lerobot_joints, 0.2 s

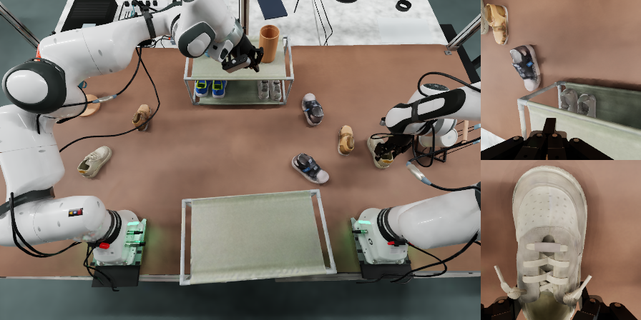R joints 16 6 -30 -156 -3 141 -16, 290 -624 34, -34 -2 -94, 9 -100 -1, 64. L joints 9 60 -75 -84 51 130 117, 574 -41 288, 10 -50 -86, 6 87 -49, 0. Camera -50 18 932, 35 1 -94, -1 -100 -1
{"right_j1.pos": 16.4, "right_j2.pos": 6.2, "right_j3.pos": -30.0, "right_j4.pos": -155.6, "right_j5.pos": -3.0, "right_j6.pos": 141.2, "right_j7.pos": -16.1, "right_grip.pos": 71, "left_j1.pos": 9.1, "left_j2.pos": 59.5, "left_j3.pos": -75.2, "left_j4.pos": -83.6, "left_j5.pos": 51.1, "left_j6.pos": 129.5, "left_j7.pos": 116.6, "left_grip.pos": 0}

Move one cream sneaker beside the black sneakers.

{"right_j1.pos": 16.9, "right_j2.pos": 1.2, "right_j3.pos": -31.4, "right_j4.pos": -155.5, "right_j5.pos": -7.8, "right_j6.pos": 136.9, "right_j7.pos": -12.5, "right_grip.pos": 26, "left_j1.pos": 9.1, "left_j2.pos": 59.5, "left_j3.pos": -75.2, "left_j4.pos": -83.6, "left_j5.pos": 51.1, "left_j6.pos": 129.5, "left_j7.pos": 116.6, "left_grip.pos": 0}
